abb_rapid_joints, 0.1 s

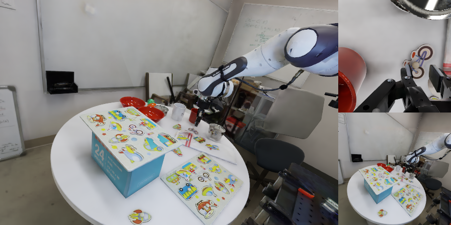R joints -27 71 2 -66 -4 137 -53, 666 -311 51, 0 0 -100, -50 87 1, 31. Camera 254 499 485, 56 -72 -42, -69 -68 24
MoveAbsJ [-27.0,70.7,2.4,-66.1,-4.0,136.6,-52.8], vmax, fine, tool0;
g_MoveTo 31.1;

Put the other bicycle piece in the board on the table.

MoveAbsJ [-26.9,71.4,2.3,-65.3,-4.2,136.6,-52.8], vmax, fine, tool0;
g_MoveTo 30.4;
